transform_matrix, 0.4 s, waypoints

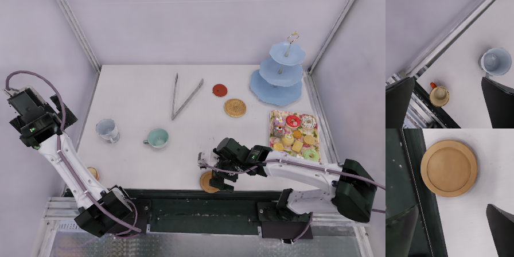R 113 -68 73, 5 50 -86, 99 -11 0, 86. L 198 497 302, 53 57 -63, 73 -69 -1, 86. Camera -178 14 941, 50 3 -86, 3 -100 -2
right matrix: 0.101 0.993 0.055 0.113 0.856 -0.115 0.505 -0.068 0.508 -0.004 -0.861 0.073; gripper: 0.086
left matrix: 0.435 0.728 0.531 0.198 0.453 -0.686 0.569 0.497 0.778 -0.007 -0.628 0.302; gripper: 0.086

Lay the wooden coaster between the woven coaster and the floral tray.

right matrix: 0.010 1.000 -0.012 0.112 0.859 -0.002 0.511 -0.068 0.511 -0.016 -0.859 0.008
left matrix: 0.436 0.728 0.530 0.198 0.454 -0.686 0.569 0.497 0.777 -0.007 -0.629 0.302
